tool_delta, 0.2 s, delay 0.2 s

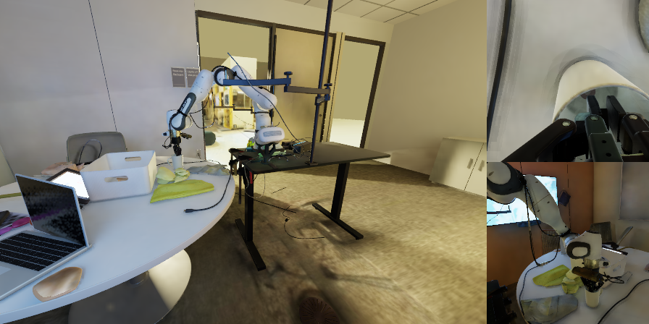R -489 362 1273, 2 100 1, 59 -1 -81, 12. Camera 445, 0 30 96, 100 0 0

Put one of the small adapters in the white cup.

R496498500501498500488
